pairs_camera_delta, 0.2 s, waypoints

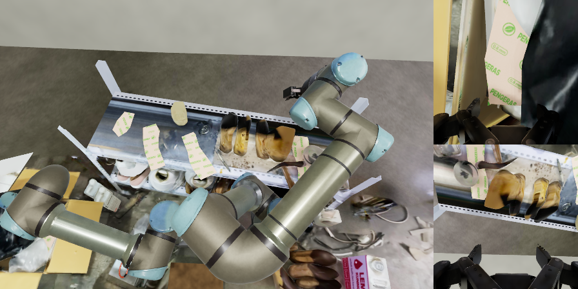R 302 -171 846, -2 1 100, -100 0 -2, 88. L -933 397 1311, -1 48 88, -99 10 -7, 87. Camera 1605, 2 -48 -88

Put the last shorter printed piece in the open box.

L: position x=+1 y=-24 z=-44 rotation rx=+0.0 ry=+0.0 rz=+0.4 grip=+1
